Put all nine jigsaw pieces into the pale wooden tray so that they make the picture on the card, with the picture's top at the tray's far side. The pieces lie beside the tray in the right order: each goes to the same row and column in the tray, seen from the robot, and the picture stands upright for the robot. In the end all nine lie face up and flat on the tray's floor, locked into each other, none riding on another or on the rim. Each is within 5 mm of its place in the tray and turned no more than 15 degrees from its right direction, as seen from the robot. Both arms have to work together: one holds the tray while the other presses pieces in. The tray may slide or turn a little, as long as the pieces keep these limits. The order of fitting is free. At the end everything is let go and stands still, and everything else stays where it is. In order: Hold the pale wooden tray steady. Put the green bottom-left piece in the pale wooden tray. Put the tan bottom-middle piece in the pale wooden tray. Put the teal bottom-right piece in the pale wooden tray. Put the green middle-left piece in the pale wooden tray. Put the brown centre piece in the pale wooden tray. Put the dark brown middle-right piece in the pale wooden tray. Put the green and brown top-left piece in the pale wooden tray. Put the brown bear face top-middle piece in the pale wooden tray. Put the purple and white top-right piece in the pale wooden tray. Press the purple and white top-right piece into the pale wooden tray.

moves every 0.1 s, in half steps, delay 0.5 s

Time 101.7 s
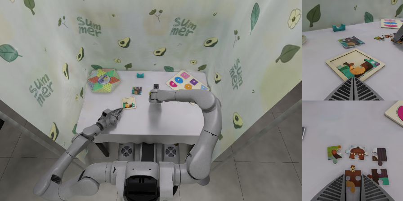C556 R509789446503587550600499496025e575681363 L445788424547542577585500447000e365731284

R501500501500500500507
hold
R501494501
R501486501
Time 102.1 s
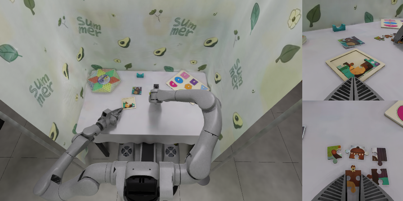C556 R509789446503587550600499496023e575681363 L445788424547542577585500447000e365731284

R480476498
R456466498
R418466493501494501500
R395474488501490501500
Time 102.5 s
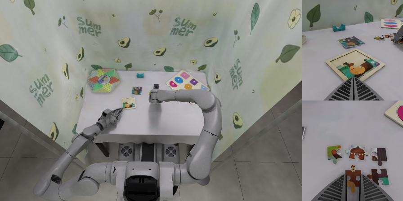C556 R509789446503587550600499496023e575681363 L445788424547542577585500447000e365731284

R376488482501488501500
R369498478500486500500
R366500478500486500500
R367502477500486500500e414536514
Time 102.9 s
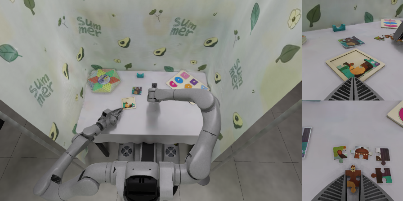C556 R505786445503587549600499496023e571680364 L445788424547542577585500447000e365731284

R383510477499488501500e423542511
R400520479499490501500
R429516486500494500500
R448512488
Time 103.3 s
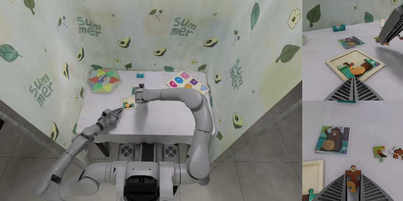C556 R481783442499587550600499504023e557682368 L445788424547542577585500447000e365731284

R473508494
R484504497
R492502500
R492500500
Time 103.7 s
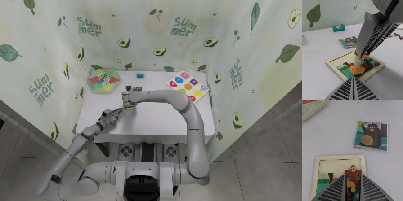C556 R461785439495587549599499511023e543688370 L445788424547542577585500447000e365731284

R493498502
R493498502
R494498503
R494498503
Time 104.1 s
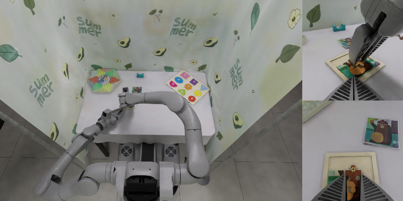C556 R457788438495587549599499511023e539690370 L445788424547542577585500447000e365731284

R494498503
R494498503
R496498502
R496498502
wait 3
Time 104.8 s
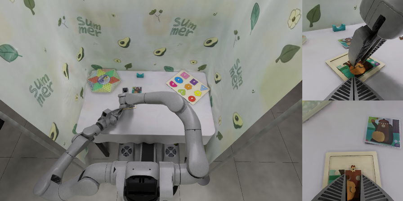C556 R456788437495587549599499512023e539691370 L445788424547542577585500447000e365731284

hold
hold
R497498500
hold
hold
hold
hold
hold
hold
hold
hold
hold
R501500499
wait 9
R501498501
hold
hold
hold
hold
hold
hold
hold
hold
R501502499
hold
hold
hold
hold
hold
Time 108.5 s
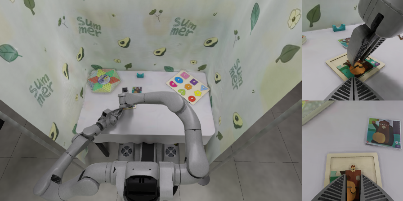C556 R456788438495587549599499512023e538691370 L445788424547542577585500447000e365731284

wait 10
R500500500500498500514
R500500500500498500507
hold
hold
hold
hold
hold
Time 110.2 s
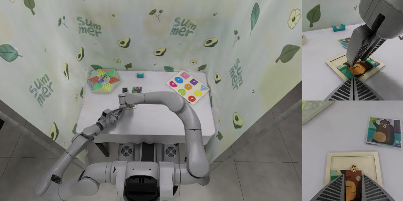C556 R456788438494587549599500512029e539691370 L445788424547542577585500447000e365731284

hold
hold
R501498501
R500494500
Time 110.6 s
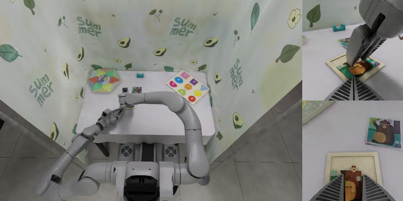C556 R456788438494587549599500512030e539691370 L445788424547542577585500447000e365731284

R500494500
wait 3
R499500499500502500482
R499500499500502500482
R496504499499500501493
R497506500
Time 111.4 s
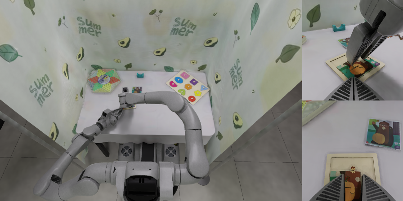C556 R456787438494587549599499513030e539690370 L445788424547542577585500447000e365731284

R497508497
R500508497
R500506500
R500506500
R500504500
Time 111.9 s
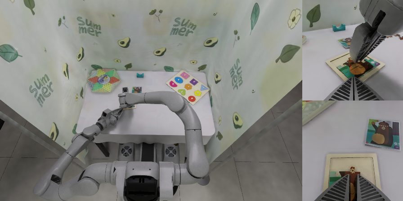C556 R456787438494587549599499512010e539690370 L445788424547542577585500447000e365731284

hold
hold
hold
R500504500
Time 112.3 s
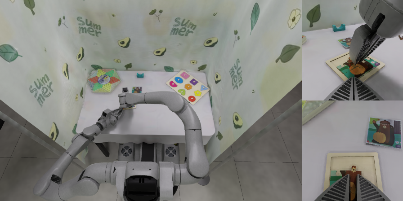C556 R456788438494587549599500512010e539691370 L445788424547542577585500447000e365731284

R500504500
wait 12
R501498501
R501494501
R501490501
R501486501
